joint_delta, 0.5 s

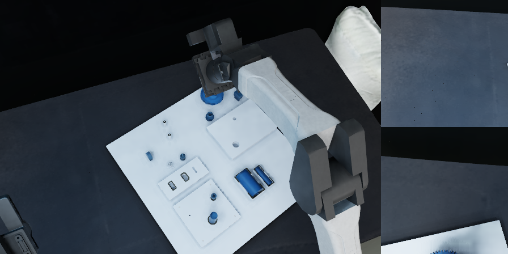R joints 3 136 120 -39 0 0, 564 -225 54, 57 2 -82, 5 -100 1, 29. L joints 0 71 69 -41 0 -1, 330 251 208, 73 0 -69, 1 -100 2, 74. Camera 148 7 755, 42 -18 -89, -37 -93 1

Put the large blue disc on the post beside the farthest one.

R540479518486499508471
